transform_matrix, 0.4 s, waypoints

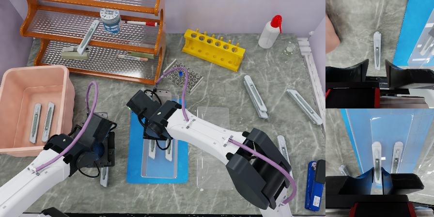R 297 54 37, 35 14 -93, -2 -99 -16, 22. L 203 211 55, 34 1 -94, 3 -100 0, 54. Camera 14 -5 845, 42 3 -91, 2 -100 -3
right matrix: 0.938 -0.024 0.346 0.297 -0.077 -0.987 0.140 0.054 0.338 -0.157 -0.928 0.037; gripper: 0.022
left matrix: 0.940 0.034 0.338 0.203 0.031 -0.999 0.015 0.211 0.339 -0.003 -0.941 0.055; gripper: 0.054

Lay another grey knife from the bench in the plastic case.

right matrix: 0.938 -0.025 0.347 0.297 -0.079 -0.987 0.141 0.053 0.339 -0.159 -0.927 0.043; gripper: 0.037
left matrix: 0.941 0.035 0.337 0.202 0.033 -0.999 0.013 0.211 0.338 -0.001 -0.941 0.042
